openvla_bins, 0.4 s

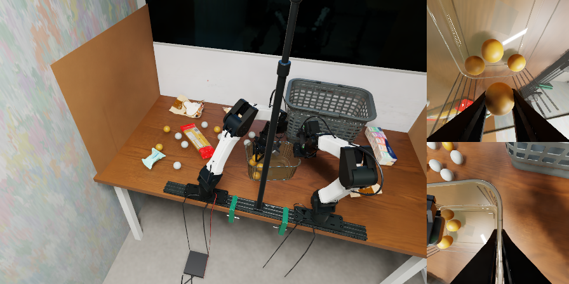R 409 58 1272, -13 27 95, 99 8 11, 7. L 212 77 1287, -32 82 48, 11 53 -84, 34. Camera 1022, 0 -74 -68

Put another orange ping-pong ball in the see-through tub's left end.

128 128 128 128 128 128 0 126 141 138 126 131 131 71
